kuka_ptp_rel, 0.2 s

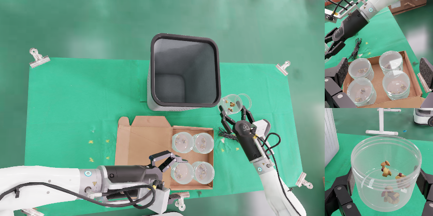R joints 39 -65 -9 64 -46 -16 -18, 597 -263 86, 93 22 -31, 22 -97 -2, 80. L joints -94 51 46 -47 57 98 15, 352 17 270, -11 -91 -40, -95 21 -22, 97. Camera 459 197 850, 16 -22 -96, -6 -98 21

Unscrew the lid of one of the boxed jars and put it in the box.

R: PTP_REL {A1 0.04, A2 6.42, A3 -6.44, A4 7.47, A5 1.06, A6 5.64, A7 7.80}
R: GRIP(62.0)
L: PTP_REL {A1 -2.60, A2 2.43, A3 2.16, A4 1.05, A5 2.59, A6 -0.12, A7 2.52}
